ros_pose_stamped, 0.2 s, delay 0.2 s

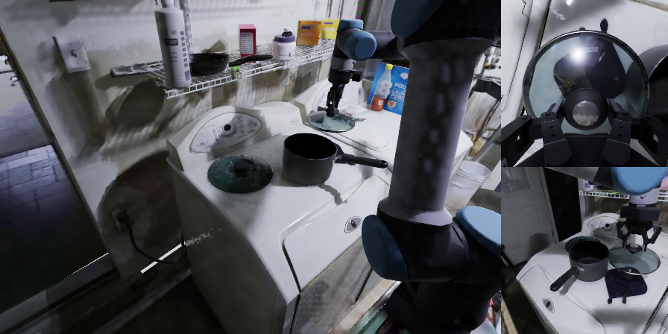R 570 -290 184, 0 0 -100, -35 94 0, 50. Camera 27 532 567, 64 -50 -58, -61 -79 1
pose: {position: {x: 0.5697, y: -0.2899, z: 0.1837}, orientation: {x: -0.176, y: 0.984, z: 0.001, w: 0.001}}
gripper: {position: 0.0501}

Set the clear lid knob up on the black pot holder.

pose: {position: {x: 0.5733, y: -0.3117, z: 0.1607}, orientation: {x: -0.176, y: 0.984, z: 0.001, w: 0.001}}
gripper: {position: 0.0098}
